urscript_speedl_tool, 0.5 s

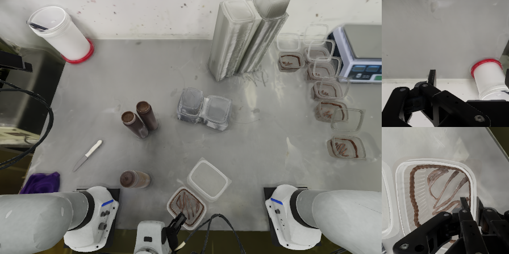R -40 625 -105, 27 91 32, -58 42 -70, 11. L -447 317 275, -1 89 46, -100 -1 -1, 87. Camera 717, 0 94 35, 100 0 0

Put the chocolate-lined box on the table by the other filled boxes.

speedl(in_tool([0.000, -0.008, -0.012, -0.02, 0.00, 0.01]), a=5) # right
rq_move(220) # right
speedl(in_tool([0.000, 0.000, 0.000, 0.00, 0.00, 0.00]), a=5) # left
rq_move(0) # left
